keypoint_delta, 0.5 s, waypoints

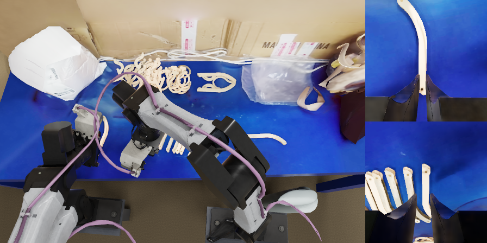R -74 780 226, -6 98 -17, -92 1 38, 18. L -248 796 193, 20 77 61, 96 -2 -29, 8. Camera 815, 1 94 33, 100 -1 0

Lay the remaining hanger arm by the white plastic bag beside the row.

R530464494501502499501503546 L498500500495499503510499499
